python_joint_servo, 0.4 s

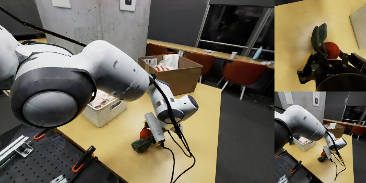R joints -31 72 2 -59 20 110 -13, 618 -256 36, -10 47 -88, 49 79 37, 78. Camera 170 -429 624, 74 42 -53, 53 -84 7
arm.servo_j([-0.544, 1.252, 0.037, -1.036, 0.349, 1.925, -0.221])
arm.gripper.move(0.078)

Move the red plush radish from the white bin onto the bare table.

arm.servo_j([-0.540, 1.255, 0.033, -1.025, 0.346, 1.911, -0.212])
arm.gripper.move(0.089)
